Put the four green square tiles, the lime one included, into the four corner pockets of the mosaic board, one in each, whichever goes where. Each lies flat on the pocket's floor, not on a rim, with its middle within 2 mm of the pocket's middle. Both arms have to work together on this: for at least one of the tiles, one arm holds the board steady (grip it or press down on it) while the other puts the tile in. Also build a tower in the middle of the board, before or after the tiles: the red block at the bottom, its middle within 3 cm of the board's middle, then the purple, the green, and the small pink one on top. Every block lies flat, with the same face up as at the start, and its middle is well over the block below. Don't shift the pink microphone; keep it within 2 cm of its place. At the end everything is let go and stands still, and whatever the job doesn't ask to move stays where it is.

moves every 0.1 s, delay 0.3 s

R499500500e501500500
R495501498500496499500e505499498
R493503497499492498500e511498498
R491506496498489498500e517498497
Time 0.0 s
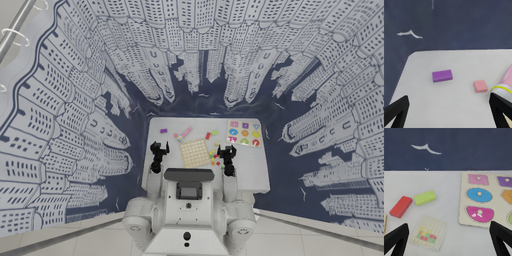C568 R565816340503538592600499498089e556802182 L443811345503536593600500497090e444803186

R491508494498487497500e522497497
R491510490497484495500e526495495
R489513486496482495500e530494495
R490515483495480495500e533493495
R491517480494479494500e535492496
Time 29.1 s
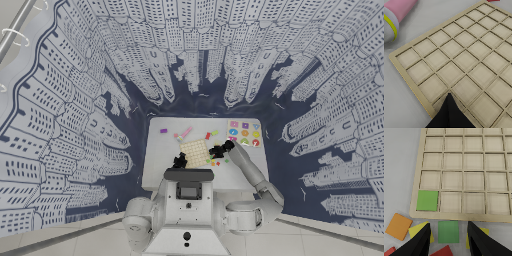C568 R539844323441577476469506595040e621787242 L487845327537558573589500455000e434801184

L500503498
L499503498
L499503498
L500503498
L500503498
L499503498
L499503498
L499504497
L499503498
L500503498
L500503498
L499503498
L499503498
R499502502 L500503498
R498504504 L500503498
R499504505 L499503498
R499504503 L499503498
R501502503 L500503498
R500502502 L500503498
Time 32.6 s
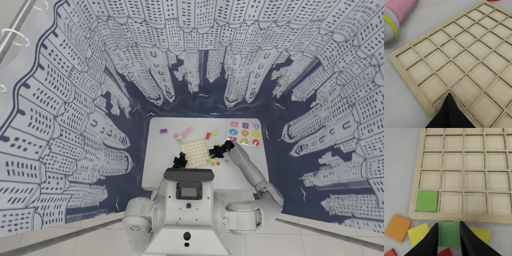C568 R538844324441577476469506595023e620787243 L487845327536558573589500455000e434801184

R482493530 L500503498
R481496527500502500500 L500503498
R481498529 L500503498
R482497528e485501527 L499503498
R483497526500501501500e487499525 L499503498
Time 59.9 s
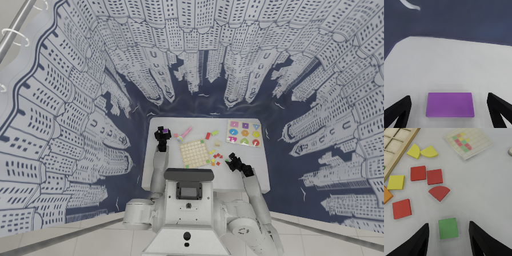C568 R572840316454573551578506563044e607786182 L439839380487551585599500516084e446812225

hold
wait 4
R497508501500500500495
R495515502500499500495
R497514501499499500494
R501508502
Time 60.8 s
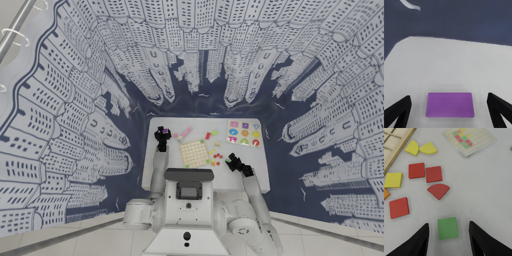C568 R572842317454573550578506563043e607786182 L439839380487551585599500516084e446812225

R501504501
R501502501
R502502500
R502502500
R501501500500500500495
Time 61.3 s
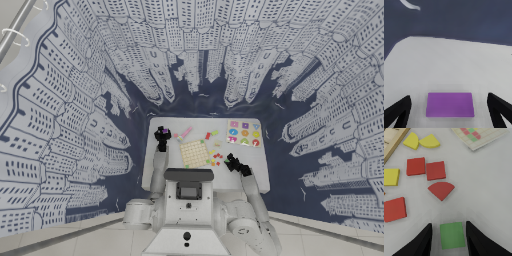C568 R570847317453573549577506564037e606787184 L439839380487551585599500516084e446812225

R501501500500501500495
R502501500500501500492
R502501500500500500492
R501501500500500500492
R502501500500501499492
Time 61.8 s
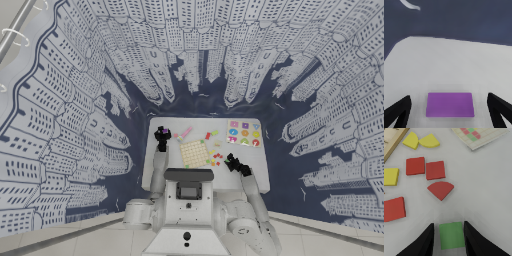C568 R570847317453573549577506564031e606787184 L439839380487551585599500516084e446812225

R502501500500501499492
R501501499500500500495
R500501500500500500495
R500494500500500500506
R501487500
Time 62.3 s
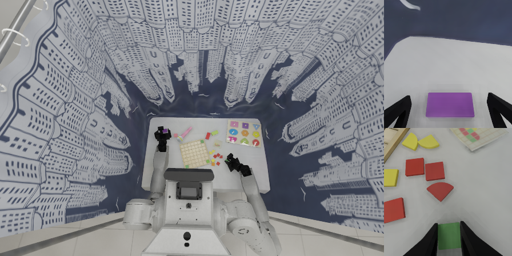C568 R570847317453573550577506564024e606788184 L439839380487551585599500516084e446812225

R489486501499496500500
R477486504500491500500
R469490507500488500500
R464489512501487501500
R466489514502487501500
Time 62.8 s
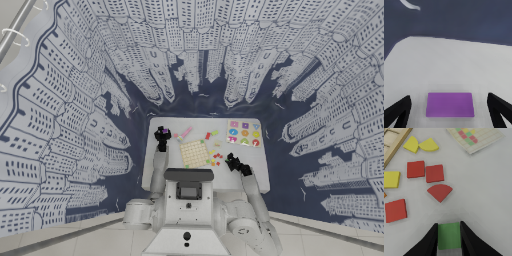C568 R569845317453574548576506565024e607787185 L439839380487551585599500516084e446812225

R467490514502487500500
R466491513501487500500
R466492513501488501500
R467491514501488500500
R466492514501487500500
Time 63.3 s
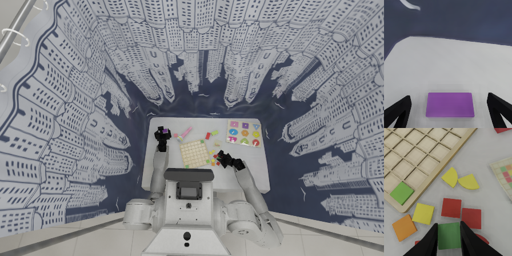C568 R551842321443574536559506580024e612790198 L439839380487551585599500516084e446812225

R466492514501487501500
R468492515502488501500
R466492514502488500500
R465492513501487501500
R464491514501487501500
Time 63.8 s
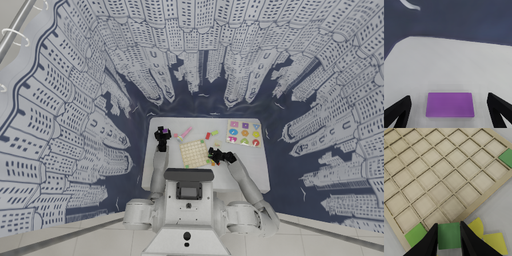C568 R533841326436574522540507591024e612794215 L439839380487551585599500516084e446812225

R465492516502488501500e482510537
R464492515502488501500e480509536
R461493513501488502500
R461493512500487502500
R464492514501487501500
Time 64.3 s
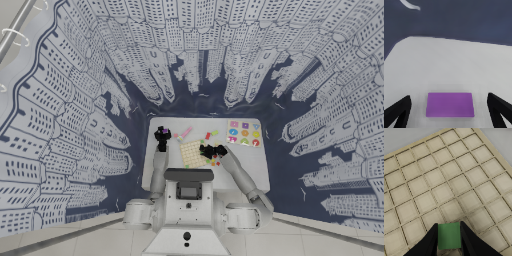C568 R517840331433574508519506598024e607797232 L439839380487551585599500516084e446812225

R464492515502487501500
R463492515501487501500
R463493513501488501500
R465494513501489501500
R471495511501490502500
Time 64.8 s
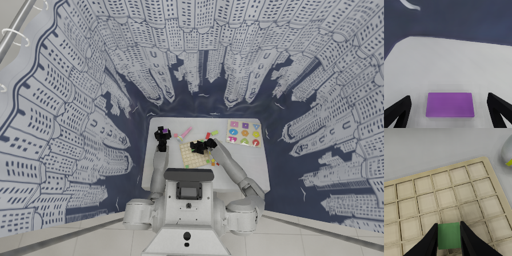C568 R499840335433574492496507600024e597800250 L439839380487551585599500516084e446812225

R476497510500492501500
R481497507500493501500
R484497505500494501500
R487497503500495501500
R491499503
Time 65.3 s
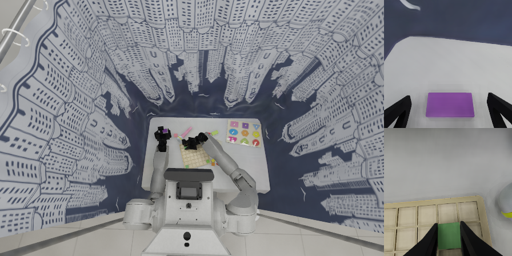C568 R485840341435573481480507598024e587800264 L439839380487551585599500516084e446812225

R494501504
R495503503
R495503502
R494503502
R495501502
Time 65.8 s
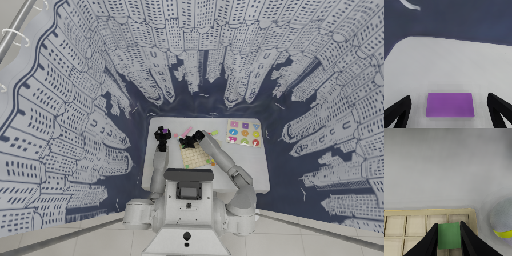C568 R481841343435573478475507597024e582799269 L439839380487551585599500516084e446812225

R497499501
R498497499
R498497499
R498497499
R498497499
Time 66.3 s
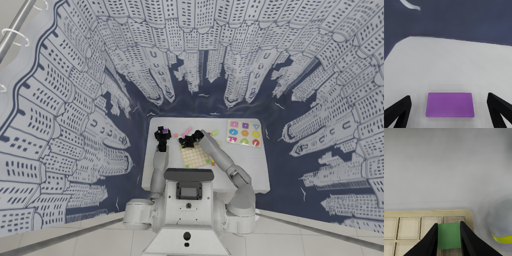C568 R480843344435573478475507597024e581800269 L439839380487551585599500516084e446812225

R498498499
hold
R497501499500503500500
R495503500500506500500
R496503498500504500500
R498503495
R500504499
R499504502
R498504502
R499504502
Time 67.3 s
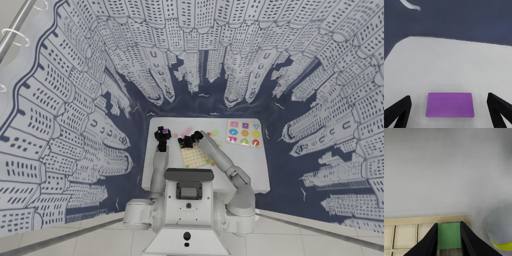C568 R478843344434573481479506597024e580800268 L439839380487551585599500516084e446812225

R500503501
hold
hold
hold
hold
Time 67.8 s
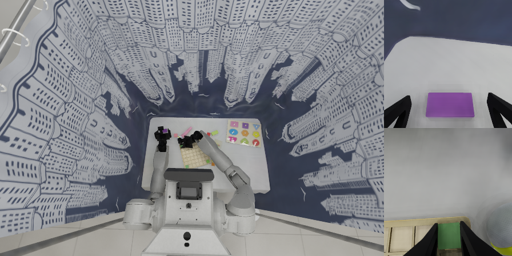C568 R478845345434573481479506598024e579800269 L439839380487551585599500516084e446812225

hold
R503497498
R505493496
R503497498
R501503502
R500505502
R499503502
R498501501
hold
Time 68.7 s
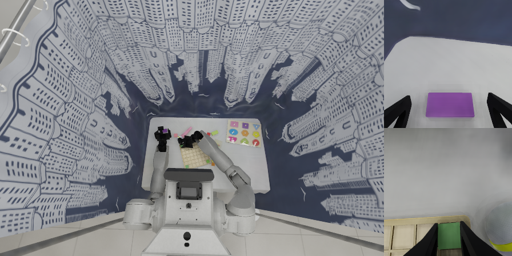C568 R478844345434573481479506598024e580800268 L439839380487551585599500516084e446812225

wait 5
R502497498
R504494496
R502498498
R500504500
R499505501
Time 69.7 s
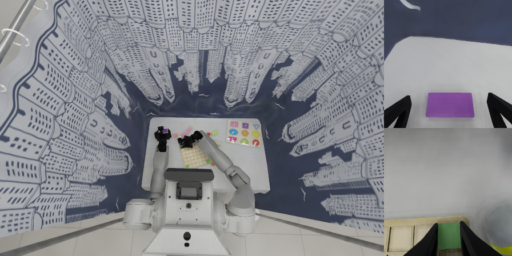C568 R478844345434573481479506598024e579800269 L439839380487551585599500516084e446812225

R499504501
R498502501
hold
hold
hold
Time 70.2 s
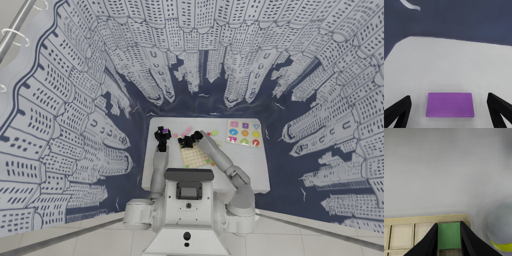C568 R478845345435573481479506598024e579800269 L439839380487551585599500516084e446812225

hold
hold
hold
R500500500500500500514
R500500500500500500507
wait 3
